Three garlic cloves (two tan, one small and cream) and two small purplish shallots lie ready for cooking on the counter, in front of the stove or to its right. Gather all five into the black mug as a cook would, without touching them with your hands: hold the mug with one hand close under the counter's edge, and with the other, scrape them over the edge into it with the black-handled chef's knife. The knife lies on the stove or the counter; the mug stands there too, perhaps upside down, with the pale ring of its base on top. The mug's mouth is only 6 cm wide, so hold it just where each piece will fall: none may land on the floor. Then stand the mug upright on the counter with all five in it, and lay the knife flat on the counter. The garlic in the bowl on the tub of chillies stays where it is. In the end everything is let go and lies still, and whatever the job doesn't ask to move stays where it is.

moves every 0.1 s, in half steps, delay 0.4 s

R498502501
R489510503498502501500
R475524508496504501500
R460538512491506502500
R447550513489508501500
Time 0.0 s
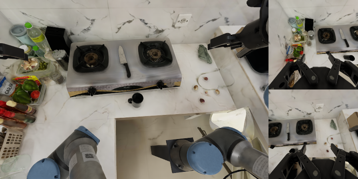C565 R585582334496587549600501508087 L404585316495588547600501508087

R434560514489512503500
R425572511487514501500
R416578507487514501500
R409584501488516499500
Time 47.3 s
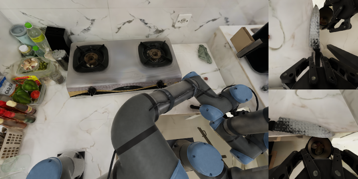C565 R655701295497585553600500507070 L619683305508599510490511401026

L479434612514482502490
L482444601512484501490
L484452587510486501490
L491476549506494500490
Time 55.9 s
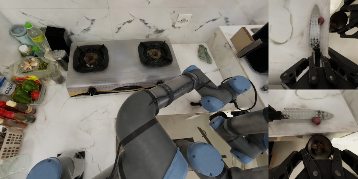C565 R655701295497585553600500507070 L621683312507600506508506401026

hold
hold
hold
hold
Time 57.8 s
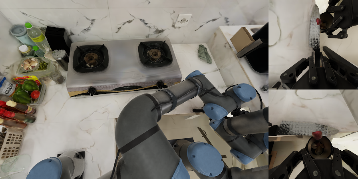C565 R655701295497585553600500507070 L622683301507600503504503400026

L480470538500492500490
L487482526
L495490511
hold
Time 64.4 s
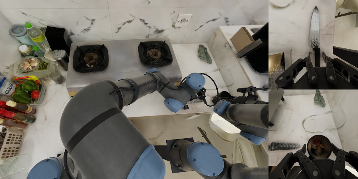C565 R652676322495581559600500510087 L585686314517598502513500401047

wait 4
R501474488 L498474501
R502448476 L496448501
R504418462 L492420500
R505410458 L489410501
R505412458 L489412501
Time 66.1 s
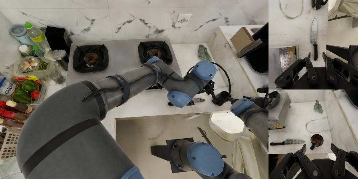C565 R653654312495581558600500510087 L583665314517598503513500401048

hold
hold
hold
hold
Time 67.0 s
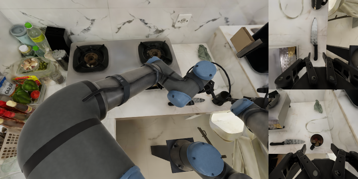C565 R653654312495581558600500510087 L583666314517598502513500401048

done
